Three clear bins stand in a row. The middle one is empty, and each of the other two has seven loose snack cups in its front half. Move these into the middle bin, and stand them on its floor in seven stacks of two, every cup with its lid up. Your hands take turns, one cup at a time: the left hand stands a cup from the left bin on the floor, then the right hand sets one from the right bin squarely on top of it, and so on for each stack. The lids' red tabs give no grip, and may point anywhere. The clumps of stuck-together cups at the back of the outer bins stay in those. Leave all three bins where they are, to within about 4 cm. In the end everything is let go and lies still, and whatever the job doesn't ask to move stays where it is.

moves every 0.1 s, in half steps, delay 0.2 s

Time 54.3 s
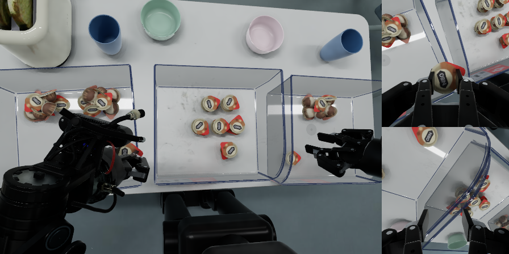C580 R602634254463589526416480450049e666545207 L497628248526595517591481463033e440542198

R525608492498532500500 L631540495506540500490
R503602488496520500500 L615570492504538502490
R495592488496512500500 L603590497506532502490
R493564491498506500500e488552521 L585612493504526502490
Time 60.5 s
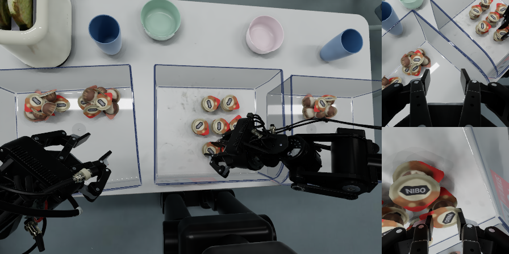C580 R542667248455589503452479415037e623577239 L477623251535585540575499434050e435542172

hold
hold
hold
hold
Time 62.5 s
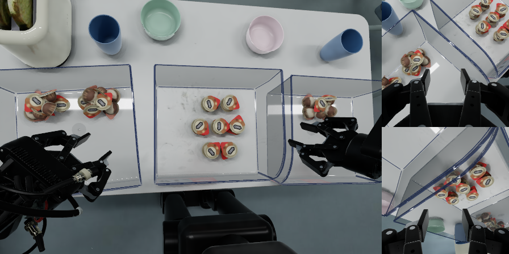C580 R590624260459585534431496428049e665548210 L477623251536585539575499434050e435542172

R574490508502508498500
R550496504
R522500500
R510500501
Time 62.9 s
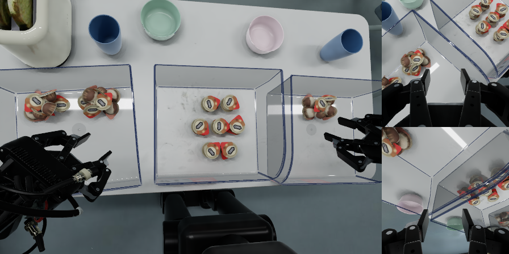C580 R606622262463585538427498432049e670545197 L477623251536585539575499434050e435542172

hold
hold
hold
hold
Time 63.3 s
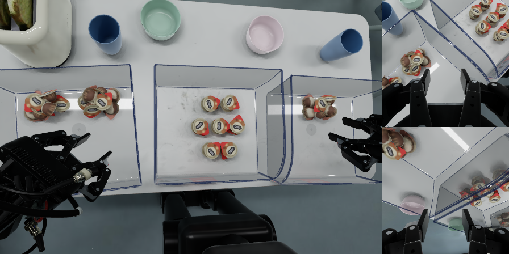C580 R607622262463585538427498432049e670545196 L477623251536585539575499434050e435542172

hold
hold
hold
hold
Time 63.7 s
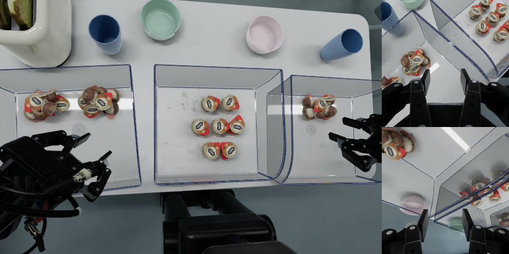C580 R607622262463585538427498432049e670545196 L477623251536585539575499434050e435542172

hold
hold
hold
hold
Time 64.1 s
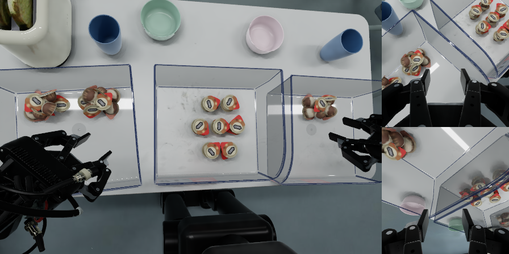C580 R607622262463585538427498432049e670545196 L477623251536585539575499434050e435542172

hold
hold
hold
hold
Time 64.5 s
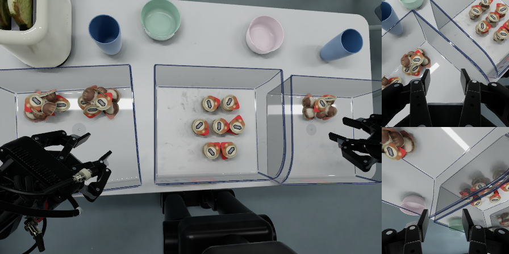C580 R607622262463585538427498432049e670545196 L477623251536585539575499434050e435542172

done
